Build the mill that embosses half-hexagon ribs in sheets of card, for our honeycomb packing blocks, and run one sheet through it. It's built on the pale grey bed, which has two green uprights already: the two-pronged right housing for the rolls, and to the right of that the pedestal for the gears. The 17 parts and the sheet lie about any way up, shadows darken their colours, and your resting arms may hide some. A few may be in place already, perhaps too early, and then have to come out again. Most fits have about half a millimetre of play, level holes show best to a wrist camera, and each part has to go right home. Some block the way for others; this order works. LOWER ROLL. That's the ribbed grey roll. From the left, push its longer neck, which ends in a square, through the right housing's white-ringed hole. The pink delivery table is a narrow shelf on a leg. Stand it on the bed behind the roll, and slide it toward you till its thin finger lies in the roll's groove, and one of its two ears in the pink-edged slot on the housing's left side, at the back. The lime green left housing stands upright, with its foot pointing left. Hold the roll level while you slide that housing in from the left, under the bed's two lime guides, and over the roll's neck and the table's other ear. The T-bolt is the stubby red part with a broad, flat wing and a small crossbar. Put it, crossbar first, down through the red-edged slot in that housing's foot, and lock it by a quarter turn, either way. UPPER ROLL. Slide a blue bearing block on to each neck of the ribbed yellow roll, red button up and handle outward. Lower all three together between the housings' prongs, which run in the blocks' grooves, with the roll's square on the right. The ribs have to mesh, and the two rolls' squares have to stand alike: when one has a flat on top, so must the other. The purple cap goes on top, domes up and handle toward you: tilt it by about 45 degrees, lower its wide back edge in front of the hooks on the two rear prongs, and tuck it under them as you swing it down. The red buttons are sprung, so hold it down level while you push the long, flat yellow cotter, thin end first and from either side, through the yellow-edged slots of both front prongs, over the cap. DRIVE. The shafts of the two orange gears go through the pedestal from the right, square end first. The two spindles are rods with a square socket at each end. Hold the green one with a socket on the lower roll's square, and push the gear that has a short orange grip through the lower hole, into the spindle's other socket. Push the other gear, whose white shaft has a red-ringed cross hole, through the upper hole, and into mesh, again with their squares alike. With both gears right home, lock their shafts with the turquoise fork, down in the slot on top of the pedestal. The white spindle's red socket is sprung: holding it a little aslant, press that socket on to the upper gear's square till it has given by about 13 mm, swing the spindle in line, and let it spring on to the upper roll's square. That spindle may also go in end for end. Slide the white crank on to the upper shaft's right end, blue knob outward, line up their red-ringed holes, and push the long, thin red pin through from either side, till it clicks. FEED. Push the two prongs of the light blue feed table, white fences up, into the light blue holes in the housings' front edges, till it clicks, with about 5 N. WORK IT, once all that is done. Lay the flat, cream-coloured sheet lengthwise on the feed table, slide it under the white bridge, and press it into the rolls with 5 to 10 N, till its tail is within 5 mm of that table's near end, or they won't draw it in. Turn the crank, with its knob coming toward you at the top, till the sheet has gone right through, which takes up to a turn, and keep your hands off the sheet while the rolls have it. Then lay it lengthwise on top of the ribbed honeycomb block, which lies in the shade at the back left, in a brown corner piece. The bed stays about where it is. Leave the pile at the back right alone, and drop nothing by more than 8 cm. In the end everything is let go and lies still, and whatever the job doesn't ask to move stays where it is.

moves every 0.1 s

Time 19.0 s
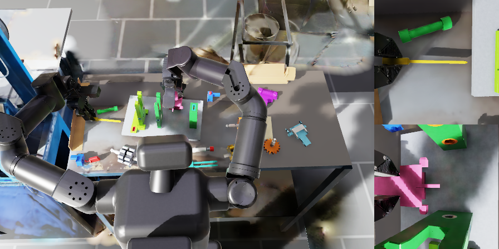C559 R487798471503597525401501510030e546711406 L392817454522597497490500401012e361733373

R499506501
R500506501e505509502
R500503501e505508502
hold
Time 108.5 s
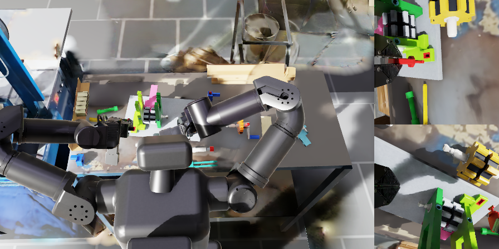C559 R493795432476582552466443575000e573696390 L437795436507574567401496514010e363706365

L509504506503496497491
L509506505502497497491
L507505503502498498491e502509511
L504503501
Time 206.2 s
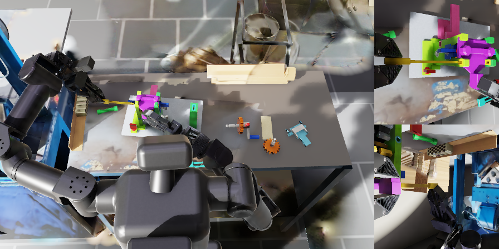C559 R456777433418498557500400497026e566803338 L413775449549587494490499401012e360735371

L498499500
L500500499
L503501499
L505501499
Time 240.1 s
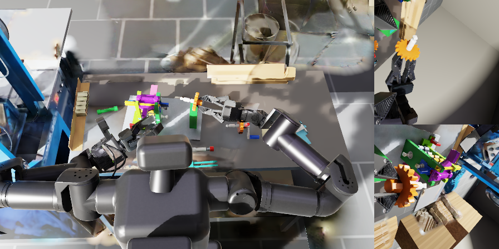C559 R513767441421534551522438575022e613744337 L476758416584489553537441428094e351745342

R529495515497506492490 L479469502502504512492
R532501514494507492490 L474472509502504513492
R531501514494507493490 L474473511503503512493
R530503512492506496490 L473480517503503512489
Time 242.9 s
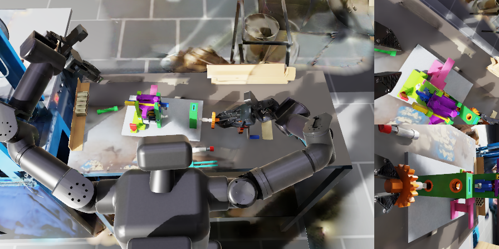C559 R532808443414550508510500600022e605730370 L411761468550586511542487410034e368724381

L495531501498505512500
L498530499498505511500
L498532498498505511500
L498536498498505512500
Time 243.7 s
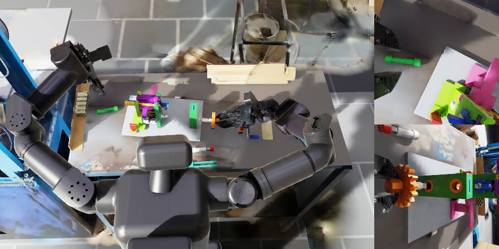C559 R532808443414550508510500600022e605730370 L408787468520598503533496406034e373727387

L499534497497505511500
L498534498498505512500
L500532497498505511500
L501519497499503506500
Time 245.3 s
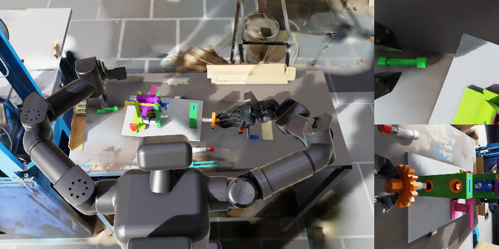C559 R532808443414550508510500600022e605730370 L407810467499600500525500403034e377733391

hold
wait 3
L500504499
L500507499
L500512499
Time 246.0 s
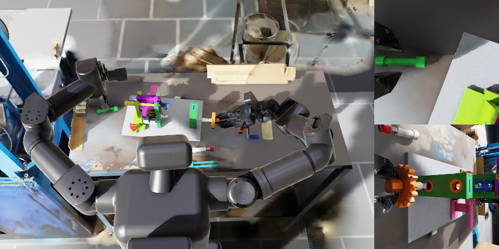C559 R532808443414550508510500600022e605730370 L407812467500600500525500403034e377734391

L500514499
L500510499
L500508499
L500507500
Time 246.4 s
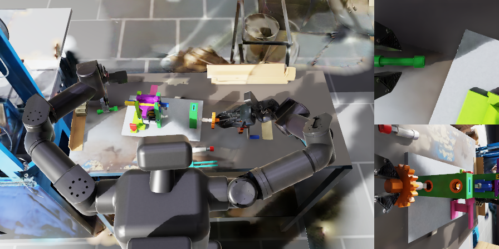C559 R532808443414550508510500600022e605730370 L406816467500600500525500403034e377736391

L501508499
L501508500
L501508500
L500508500
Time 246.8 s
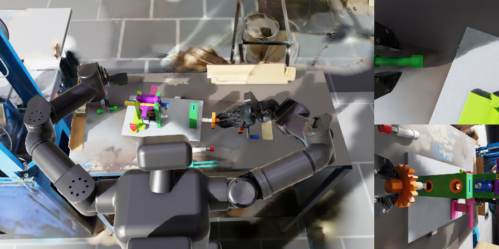C559 R532808443414550508510500600022e605730370 L407819467500600500525500403034e378737392

L500505499
L501502499500500499465
L501500500500500499465
L499500500500500499475
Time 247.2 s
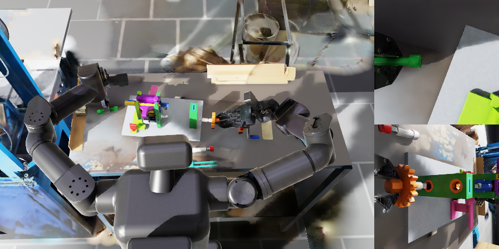C559 R532808443414550508510500600022e605730370 L407820467500600500525500403014e378738392

L499500500500500500487
L499500499500500500487
L499500500500500500487
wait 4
L500491500
L500481500
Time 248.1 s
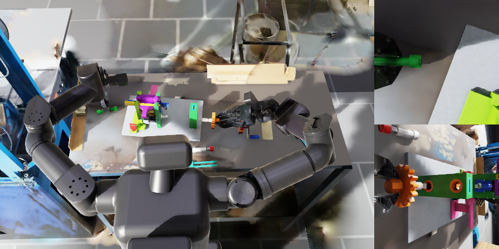C559 R532808443414550508510500600022e605730370 L407818466501600499525499403014e377737391

L500461501
L500447502
L499439505501503500490
L499438505502505500490
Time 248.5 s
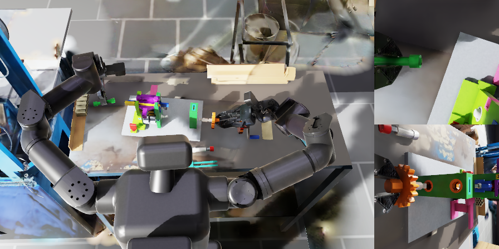C559 R532808443414550508510500600022e605730370 L407799466501600498522498402014e377728390

L498438504502506500490
L499438503502507500490
L500438503502507501490
L502438502502507501490
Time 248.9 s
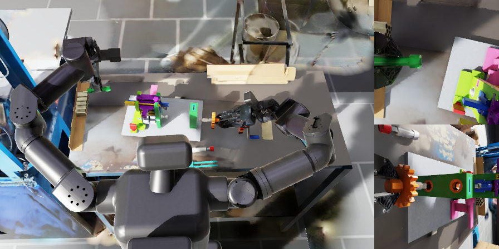C559 R532808443414550508510500600022e605730370 L407776466501600498512498401014e377718389

L516444498502508500490
L528450494501508500490
L536467490501508500490
L537482490501506500490
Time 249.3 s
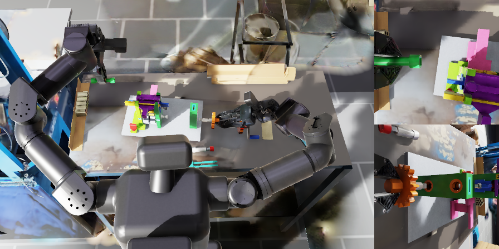C559 R532808443414550508510500600022e605730370 L417761463501600499502499400014e380710389

L536491488500505500490e512480500
L524494492500504500490e510479498
L521493494502504502490
L528496491501504501490
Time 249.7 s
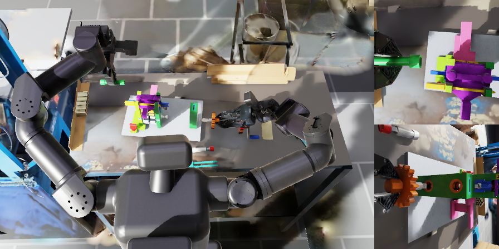C559 R532808443414550508510500600022e605730370 L428759459501600499497499400014e384705389

L537498487500506501490
L524498492501504500490
L524498492501504500490e511486499
L530498490501504500490e515483500
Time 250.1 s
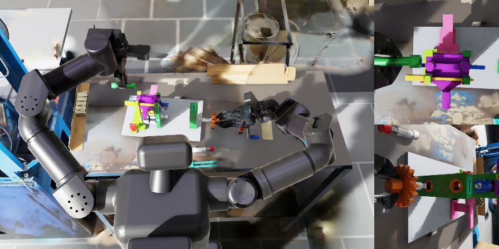C559 R532808443414550508510500600022e605730370 L439760455501600499491499400014e388702390

L535496489501506501490
L523497493501504501490
L523498492501503501490
L530499489500504500490
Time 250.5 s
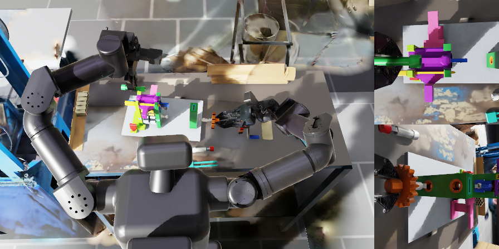C559 R532808443414550508510500600022e605730370 L449759451500600499486499401014e393699391

L538498487500506500490
L524500492500504500490e515490502
L524501491500504500490e515490501
L528498491501504501490
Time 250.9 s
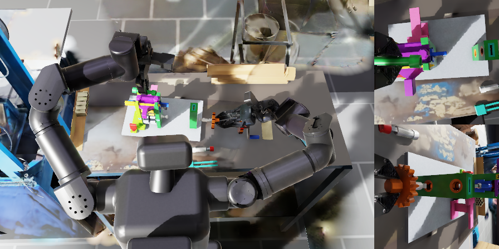C559 R532808443414550508510500600022e605730370 L460759447501600499481499402014e399696393

L537497488501506501490
L524498491501504500490
L524500491500504500490
L530502489500504500490
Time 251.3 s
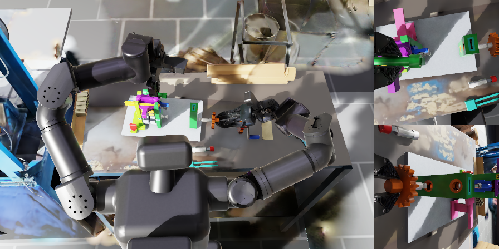C559 R532808443414550508510500600022e605730370 L471759443500600499475500403014e405695395

L537503487500506500490
L524502491500504500490
L521509492500503500490
L525517491500504500490
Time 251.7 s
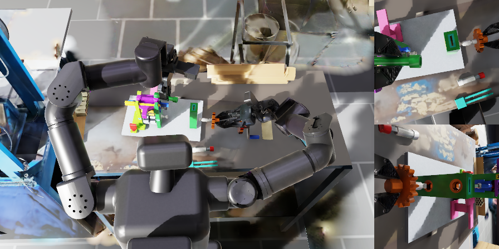C559 R532808443414550508510500600022e605730370 L481761440501600500470500405014e412696397

L531522487499506501490
L523528490499506501490
L514534493499506500490
L508538495499505500490
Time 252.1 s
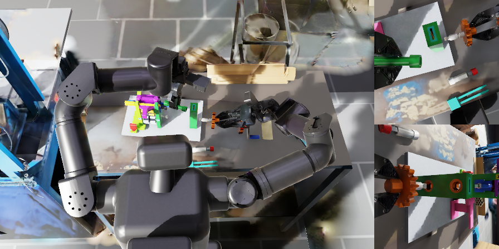C559 R532808443414550508510500600022e605730370 L489772437501600500462500407014e417701400

L505525496499503500490
L503525496499504501490
L502531499500505500490
L500540497500505500490e496529510
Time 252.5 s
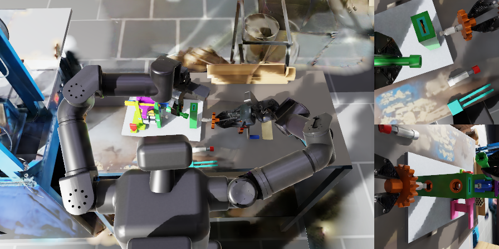C559 R532808443414550508510500600022e605730370 L490783437500600500457501410014e417707403

L499526497499503500490e496523508
L500526496498503500490
L501530500500504500490
L500534499499504501490
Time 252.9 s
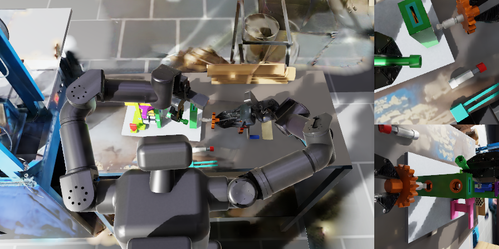C559 R532808443414550508510500600022e605730370 L490795437500600500453500412014e416715405

L500524498499503500490
L501518502e500516503
L501517504500502500490
L500517501
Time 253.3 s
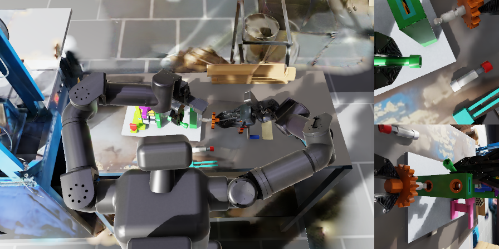C559 R532808443414550508510500600022e605730370 L490802438500600500450500413014e416720407

L500513502
L501510502
L501508501
L502506503
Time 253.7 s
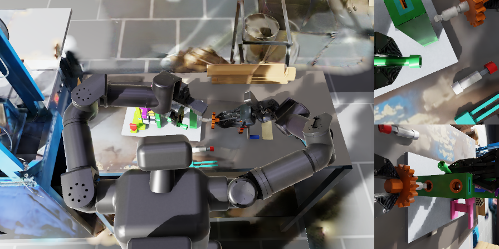C559 R532808443414550508510500600022e605730370 L490806439500600499450500413014e416723407

L502505505
L501504506e502509501
L501504505e501510501
L502504501
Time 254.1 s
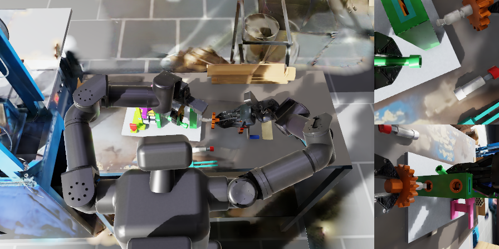C559 R532808443414550508510500600022e605730370 L490807441500600500450500413014e417725407

L501502500
L501500499
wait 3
L502500499499501501490
L502500498
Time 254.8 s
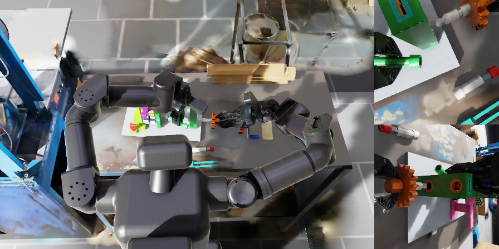C559 R532808443414550508510500600022e605730370 L491808441500600499449499414014e418725408

L501500501500497500490
L500500504500494500490
L501500504500493500490
L501500504500493500490
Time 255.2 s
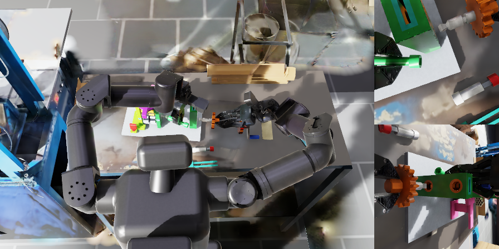C559 R532808443414550508510500600022e605730370 L491808442499600499456499410014e419726408

L500500504500492500490
L500500505500492500490
L500500505500490500490
L500500506500488500490e508511501
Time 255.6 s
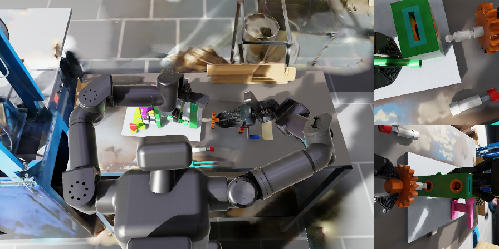C559 R532808443414550508510500600022e605730370 L490807445499600499469499405014e421727408

L501501504499492500490e505510501
L500502503499492500490
L497501505500489500490
L498500505500490500490
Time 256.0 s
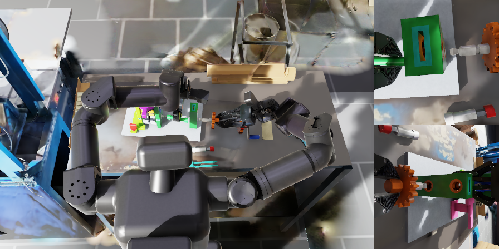C559 R532808443414550508510500600022e605730370 L490808446499600499482499402014e423730408

L497500504499492500490
L496500504500492500490
L496500503500494500490
L497500501
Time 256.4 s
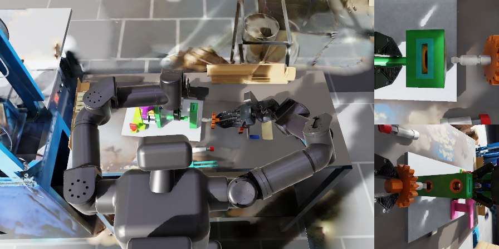C559 R532808443414550508510500600022e605730370 L490807447500600499489499401014e424731408

L497500501
L497500501
L497500501
L497500500
L497500500
L497500501
L496500501
L495500502
L495500501
L495500501
L495500501
L495500502
L495500502
L495500501
L495500501
L495500502
L494501503
L494501503
L495500503
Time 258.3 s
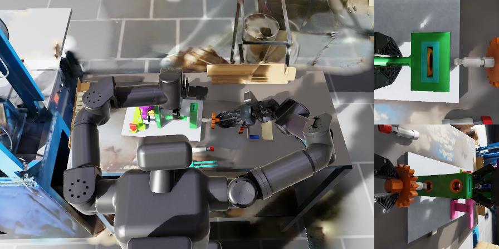C559 R532808443414550508510500600022e605730370 L488808448500600498490498401014e424731408

L498500502
L498500502
L498500502
L498500502
L498500501
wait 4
R500499500
R501498500500500501490
R499498500
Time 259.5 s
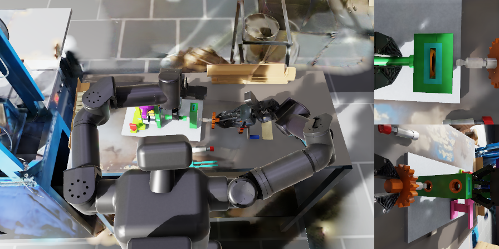C559 R533808443414550508510500600022e605730370 L488808448500600498490498400014e424731408

R497499501
R495499501
R493499500
R493500500
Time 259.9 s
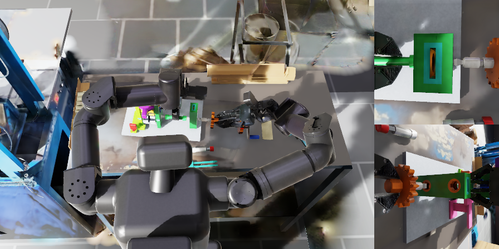C559 R531808443414549509510500599022e605730371 L488808448500600498490498400014e424731408

R494499501
R493499501
R492500501
R491500501
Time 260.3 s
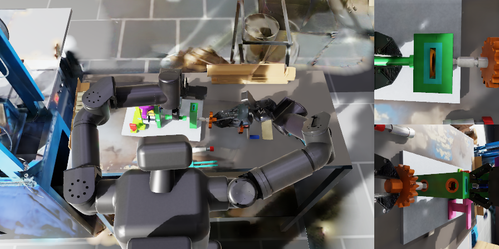C559 R529808444414550509510500599022e604730371 L488808448500600498490498400014e424731408

R491499501
R492499500
R492499501
R491499501
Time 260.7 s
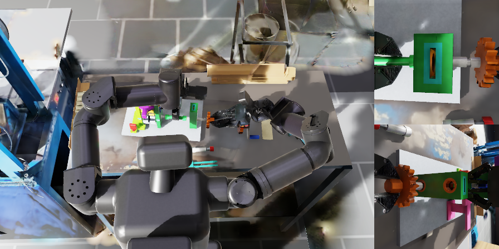C559 R526808444414550509510500599022e604729372 L488808448500600498490498400014e424731408

R491499501
R492499501
R491499501
R492499501
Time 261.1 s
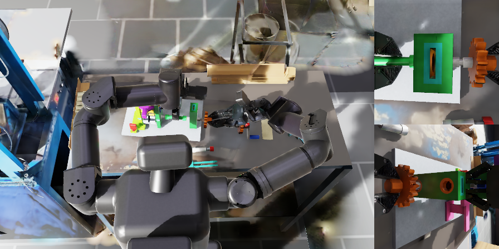C559 R524808444414550509510500599022e603729373 L488808448500600498490498400014e424731408

R492499501
R491499501
R492499501
R492499501
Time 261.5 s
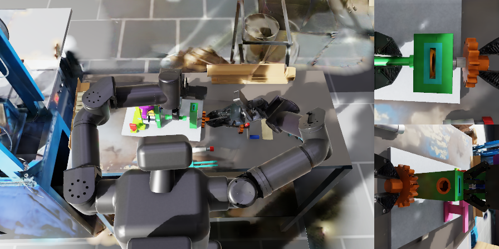C559 R521808444414550509510500599022e602729374 L488808448500600498490498400014e424731408

R491499501
R492499501
R492499501
R492499501
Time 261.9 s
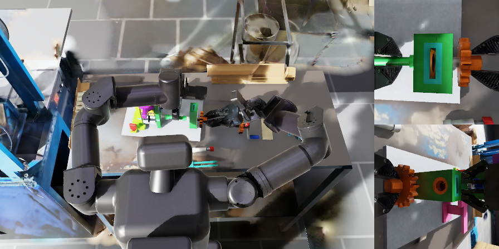C559 R519808445414550509510500599022e602728375 L488808448500600498490498400014e424731408

R494498501
R497499501
R498499501
R498499500
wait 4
L500500500
L501499499
L501499499500500500521
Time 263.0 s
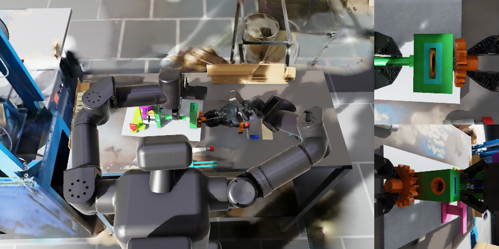C559 R518808445414550509510501599022e601728376 L488808448499600499491499400014e424731408

L501500499500500500520
L501500498499501500518
L502500497499501500507
L502500497
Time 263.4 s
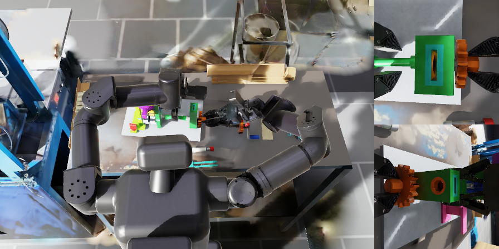C559 R518808445414550508510501599022e601728376 L487808448499600499491499400033e424731408

L501500498
L502500498
L502500498
hold
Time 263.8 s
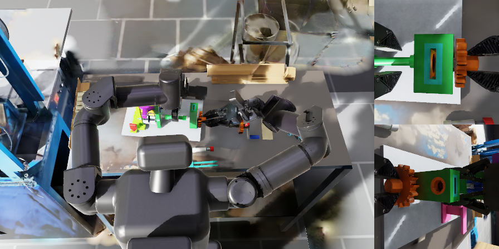C559 R518808445414550508510501599022e601728376 L488808448499600499490499400033e424731408

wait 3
R499499501
R497499501
R496499501
R496499501
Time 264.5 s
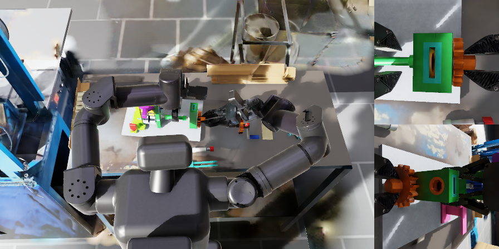C559 R517808445414550508510500600022e601728376 L488808448499600499490499400033e424731408

R496499501
R496499501
R497499500
R498499500
R500500500
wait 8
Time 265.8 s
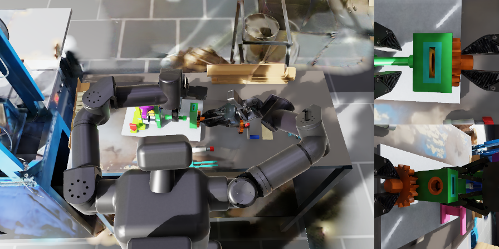C559 R516808445414550508510501600022e601728377 L488808448499600499490499400033e424731408

R500500500500500500520
R500500500500500500520
R500500500500500500517
R501502499500500500507
